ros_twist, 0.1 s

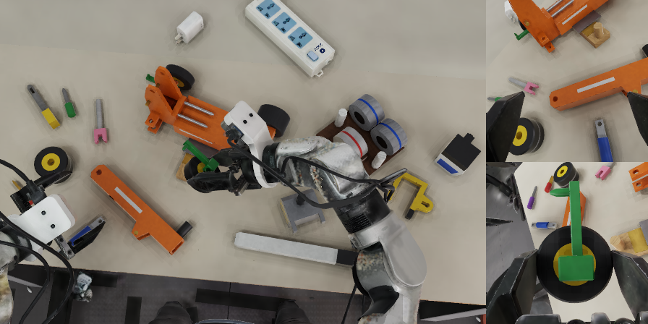R 302 86 133, -5 86 -51, 78 -28 -55, 56. L 233 252 131, 70 -43 -58, -68 -64 -35, 82. Camera 60 -6 935, 32 5 -95, 15 -99 0

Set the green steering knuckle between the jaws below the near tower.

right_twist: {linear: {x: 0.000, y: 0.000, z: 0.000}, angular: {x: 0.03, y: 0.03, z: 0.02}}
right_gripper: {position: 0.040}
left_twist: {linear: {x: 0.000, y: 0.000, z: 0.000}, angular: {x: 0.00, y: 0.00, z: 0.00}}
left_gripper: {position: 0.082}
